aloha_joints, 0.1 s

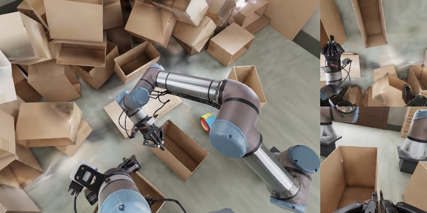R joints 113 -40 60 -53 -75 2, 414 112 183, -85 -7 -52, -16 98 12, 4. L joints 71 -127 112 -104 -81 -15, 377 334 526, 50 -1 -86, 2 100 0, 88. Camera 207 290 1127, 36 -29 -89, -62 -78 0
[1.238, -2.213, 1.957, -1.809, -1.411, -0.266, 1.00, 1.968, -0.691, 1.046, -0.916, -1.307, 0.037, 0.04]

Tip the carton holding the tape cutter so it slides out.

[1.238, -2.213, 1.957, -1.809, -1.411, -0.266, 1.00, 1.990, -0.631, 1.016, -0.933, -1.320, 0.119, 0.00]
